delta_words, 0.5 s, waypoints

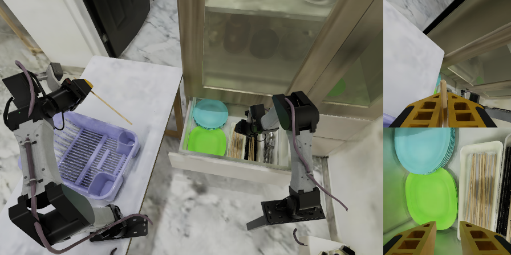R 223 1026 533, -35 87 36, 89 42 -15, 24. L -341 557 453, 42 42 81, 68 -73 2, 3. Camera 860, -2 88 47, 100 2 0

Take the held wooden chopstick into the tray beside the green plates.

R left 13 up 104 near 9 tipaway 3 ccw 4 tipleft 22 open 13 L right 84 up 17 away 15 tipnear 7 cw 11 tipright 17 close 3
